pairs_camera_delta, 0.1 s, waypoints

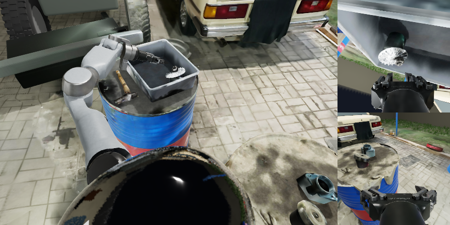R 503 599 406, 47 -13 87, 82 44 -37, 102. L -20 -273 1169, 82 9 57, -48 -44 76, 35. Camera 866, 0 -66 -75

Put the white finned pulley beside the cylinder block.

L: position x=+3 y=+1 z=+4 rotation rx=-0.1 ry=+0.1 rz=-0.1 grip=+20
